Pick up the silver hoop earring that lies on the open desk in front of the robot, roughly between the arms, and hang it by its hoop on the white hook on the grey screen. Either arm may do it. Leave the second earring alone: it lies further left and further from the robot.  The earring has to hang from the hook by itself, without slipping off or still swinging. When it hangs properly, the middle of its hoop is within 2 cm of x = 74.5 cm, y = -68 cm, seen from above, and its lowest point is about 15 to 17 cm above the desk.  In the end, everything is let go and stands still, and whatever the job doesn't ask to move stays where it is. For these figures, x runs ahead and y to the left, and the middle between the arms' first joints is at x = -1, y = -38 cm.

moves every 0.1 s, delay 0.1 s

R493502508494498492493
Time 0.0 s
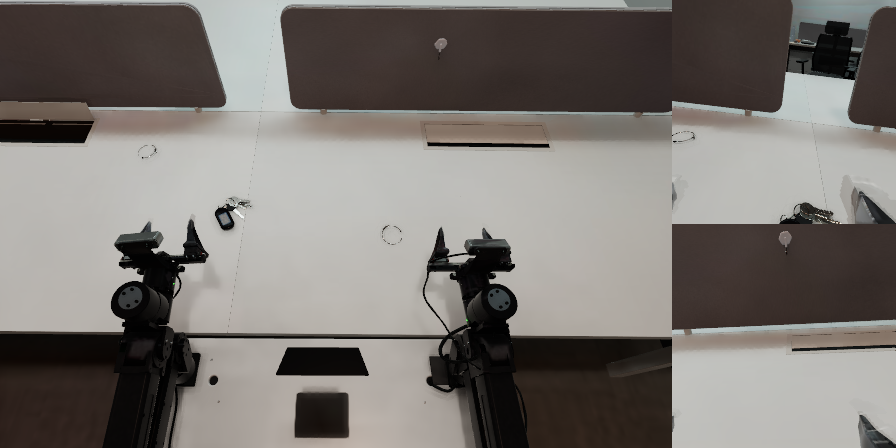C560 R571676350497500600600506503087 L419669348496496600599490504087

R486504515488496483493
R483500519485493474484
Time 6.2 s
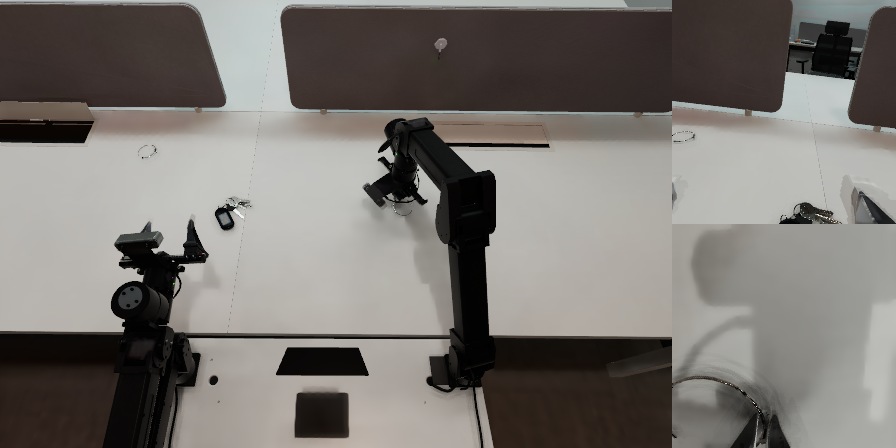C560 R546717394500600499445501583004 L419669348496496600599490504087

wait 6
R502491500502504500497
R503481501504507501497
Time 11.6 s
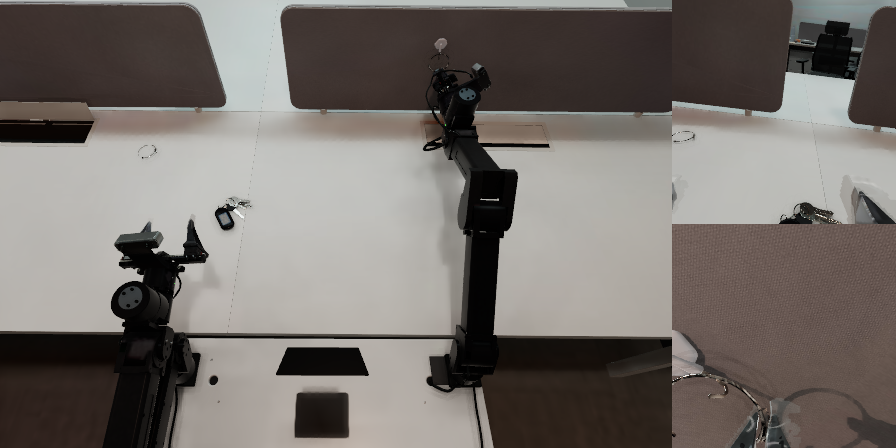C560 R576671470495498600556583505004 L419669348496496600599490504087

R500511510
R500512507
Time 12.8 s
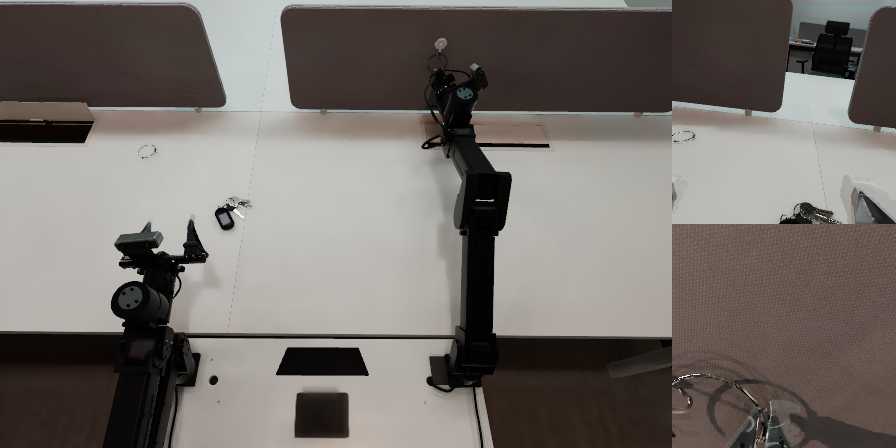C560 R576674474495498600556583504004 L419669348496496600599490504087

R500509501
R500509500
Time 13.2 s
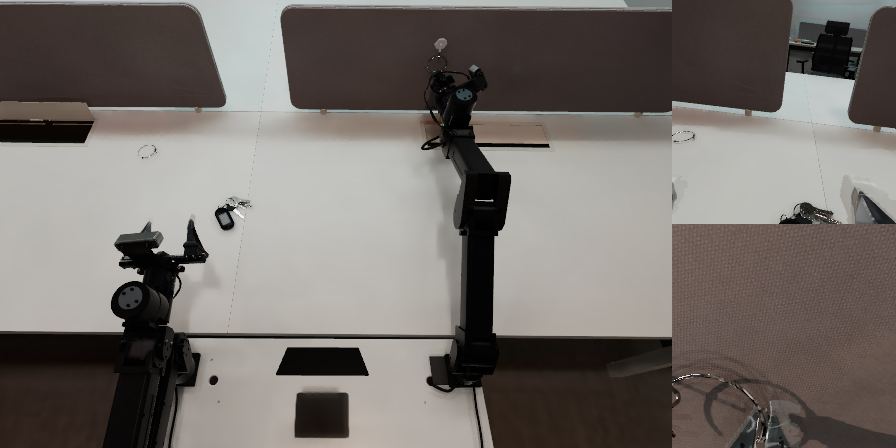C560 R576676474495499600556583504004 L419669348496496600599490504087

R500503500
R500502500
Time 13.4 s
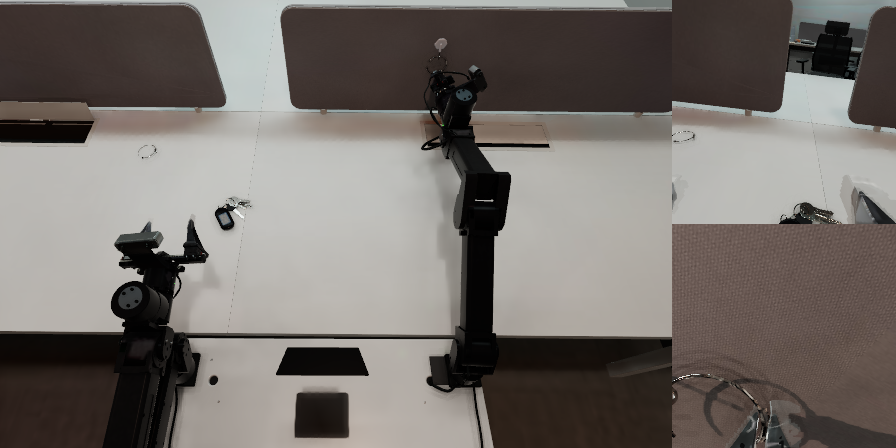C560 R576676474495499600556583503004 L419669348496496600599490504087

hold
hold
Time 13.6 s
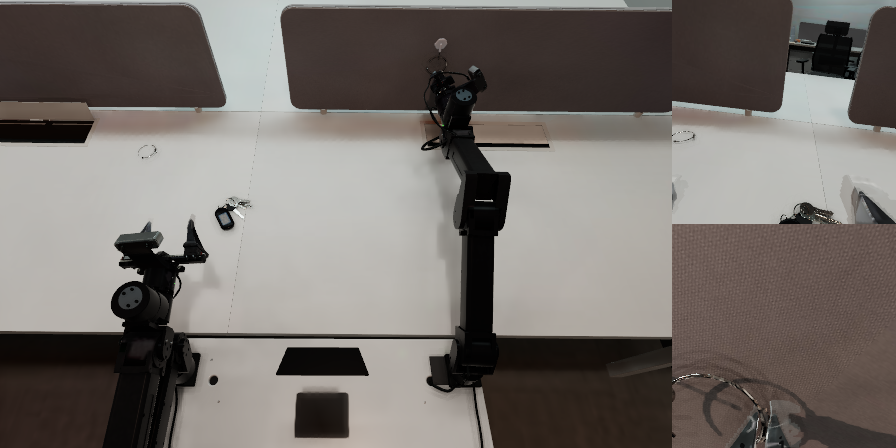C560 R576676474495499600556583503004 L419669348496496600599490504087

R500501500500500500523
R500500500500500500523
R500500500500500500516
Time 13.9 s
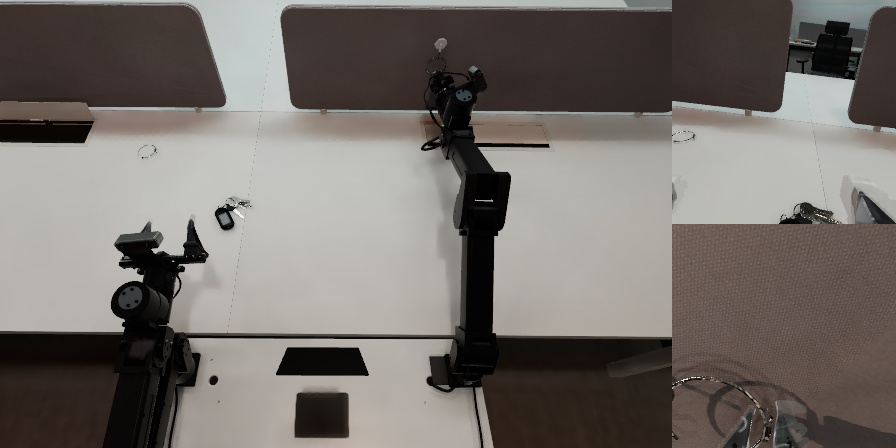C560 R576676474495499600556583503023 L419669348496496600599490504087

hold
hold
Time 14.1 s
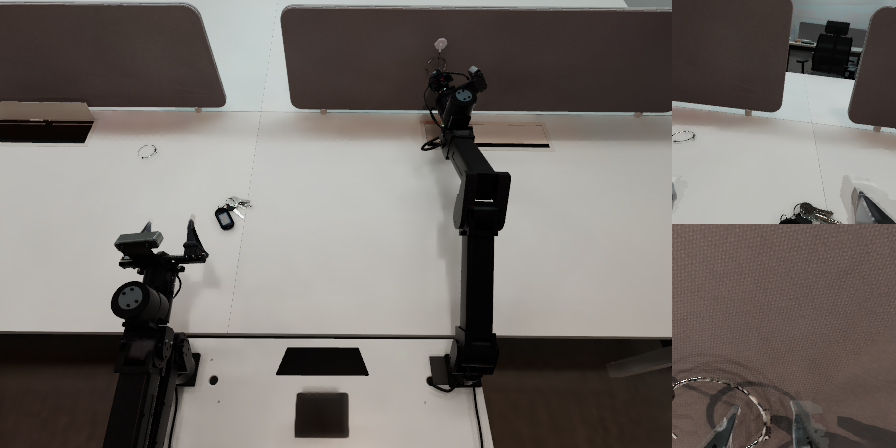C560 R576676474495499600556583503026 L419669348496496600599490504087

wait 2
R500501496
R500501492
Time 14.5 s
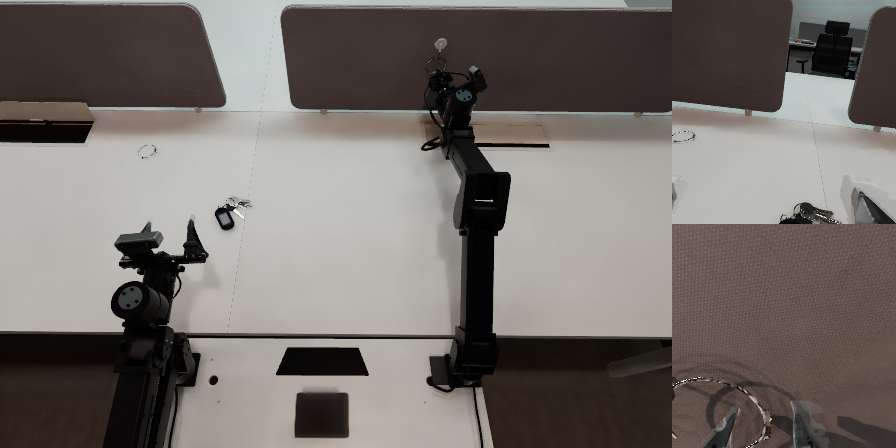C560 R576678473495500600556583503026 L419669348496496600599490504087

R501495483
R502488475
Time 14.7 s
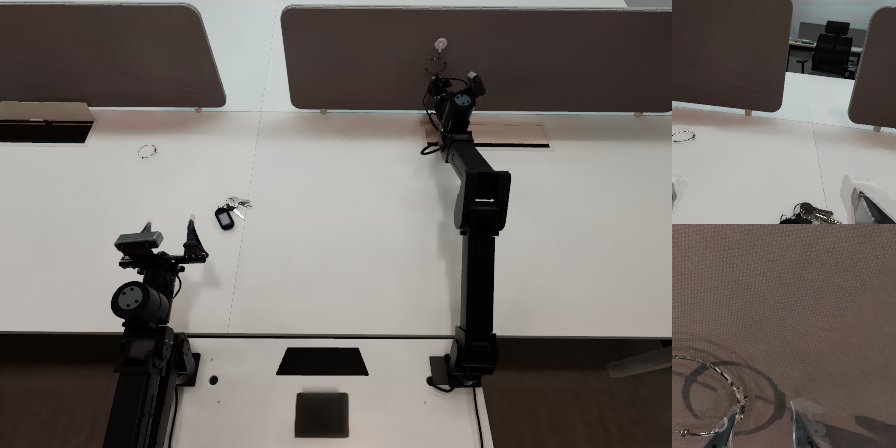C560 R576680470495502600555583501026 L419669348496496600599490504087

R503488472
R502488471
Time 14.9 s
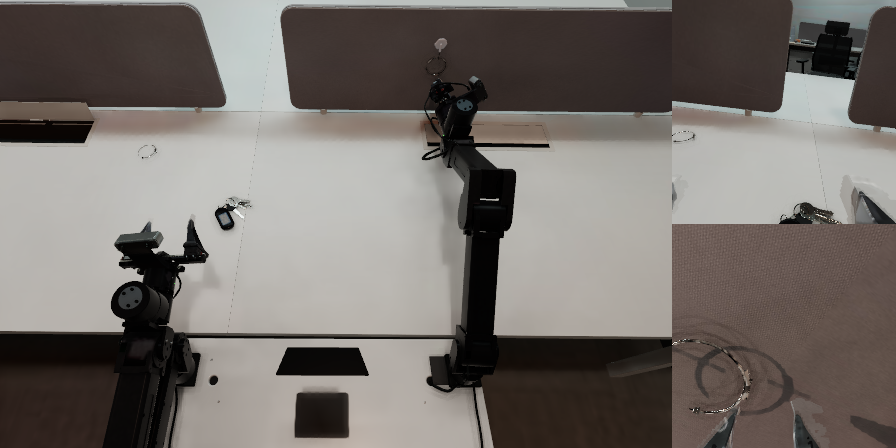C560 R577680465496502600555583501026 L419669348496496600599490504087

R500488477
R500488482
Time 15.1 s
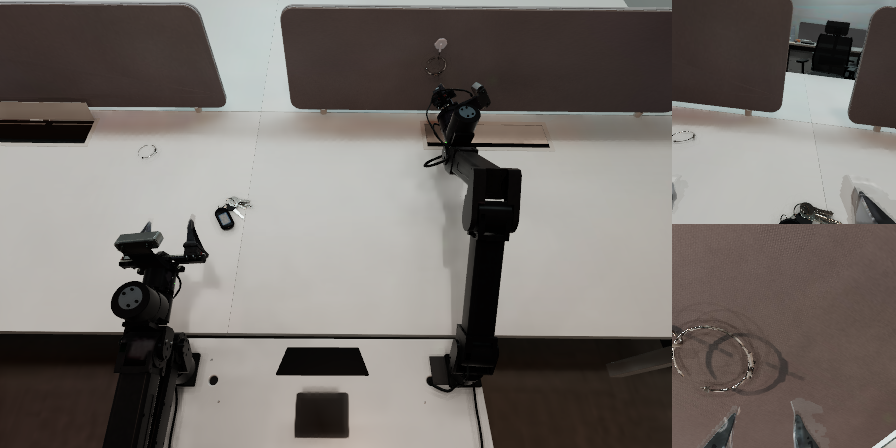C560 R577679460496501600555583501026 L419669348496496600599490504087

R500491490
R500492496
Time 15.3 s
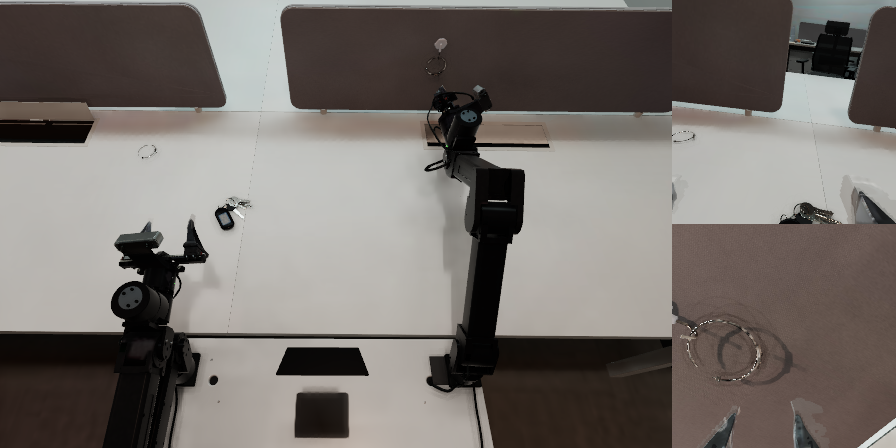C560 R577679458496500600555583502026 L419669348496496600599490504087

R499493499
R499492499
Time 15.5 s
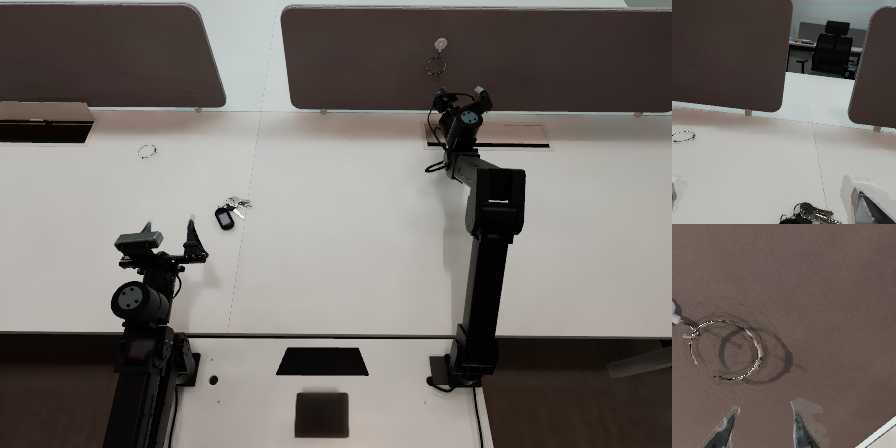C560 R577679458496500600555583502026 L419669348496496600599490504087

R499492499
R499494500
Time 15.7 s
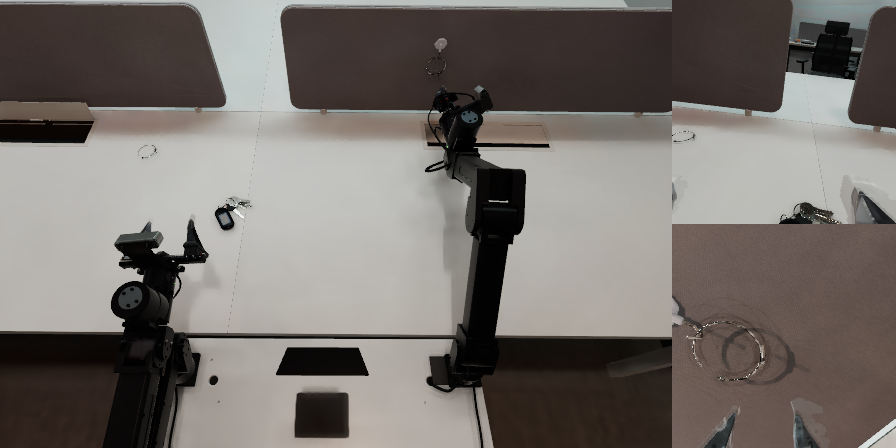C560 R577677457495500600556583503026 L419669348496496600599490504087

R499498500
hold
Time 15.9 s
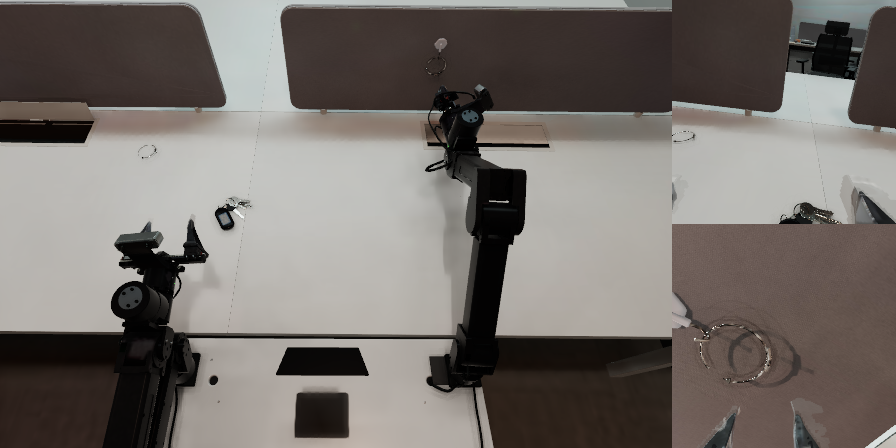C560 R577677457495499600556583503026 L419669348496496600599490504087

hold
hold
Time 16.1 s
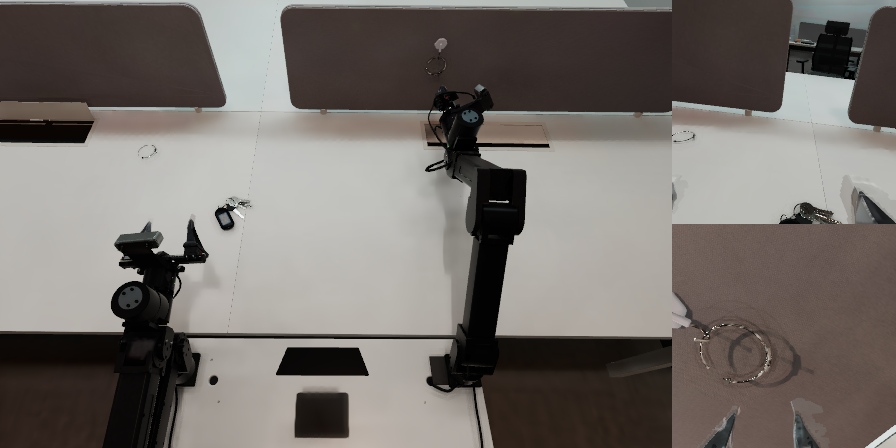C560 R577677457495499600556583503026 L419669348496496600599490504087

hold
hold
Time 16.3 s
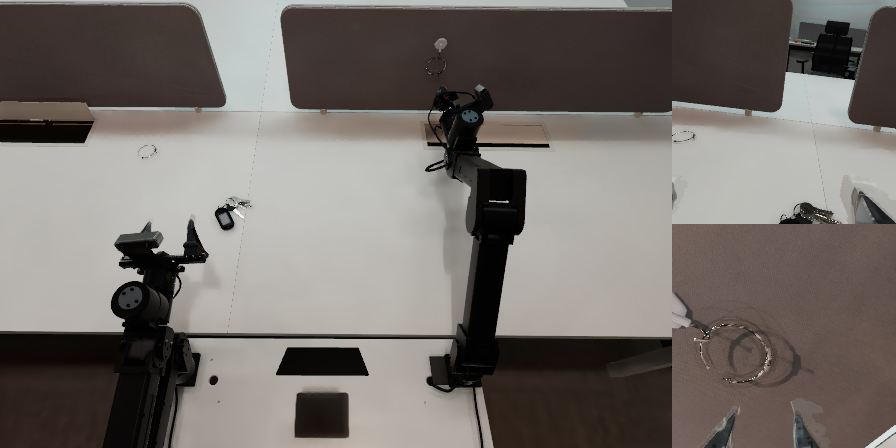C560 R577677457495499600556583503026 L419669348496496600599490504087

hold
hold
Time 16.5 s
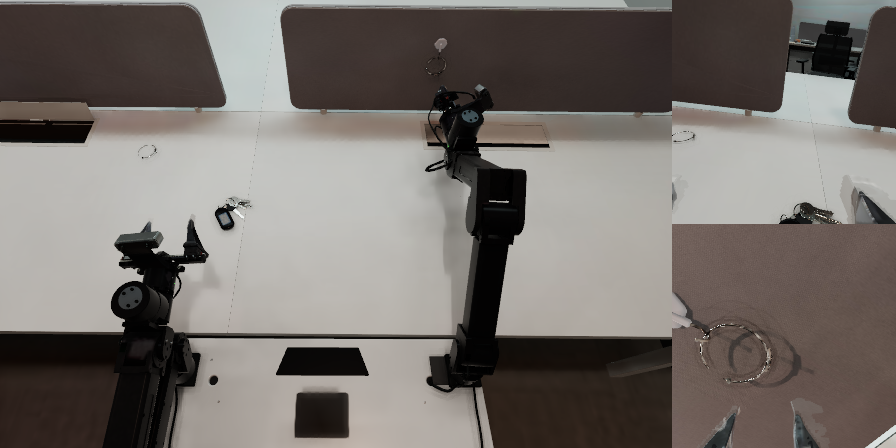C560 R577677457495499600556583503026 L419669348496496600599490504087

hold
hold
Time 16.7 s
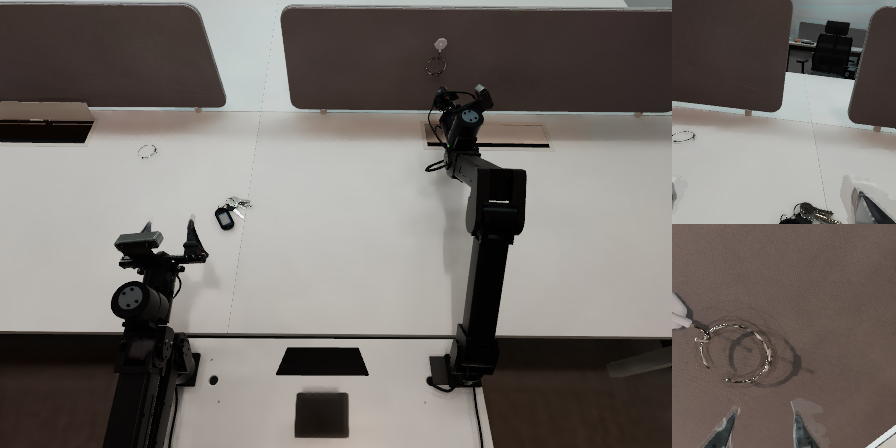C560 R577677457495499600556583503026 L419669348496496600599490504087

hold
hold
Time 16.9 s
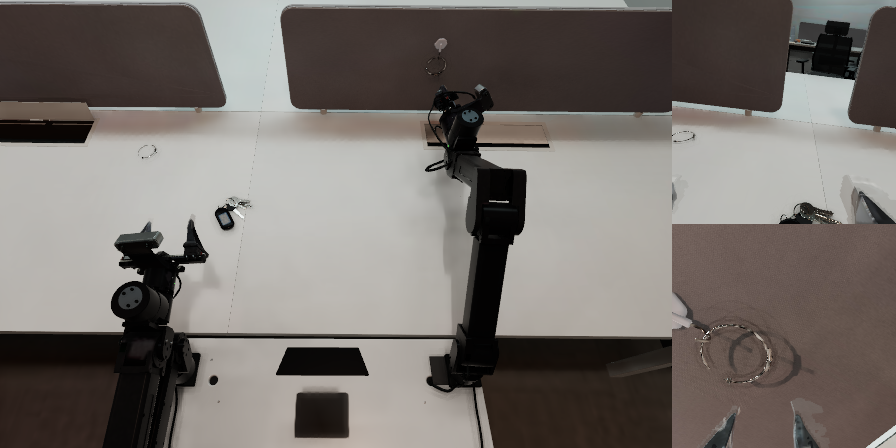C560 R577677457495499600556583503026 L419669348496496600599490504087

done
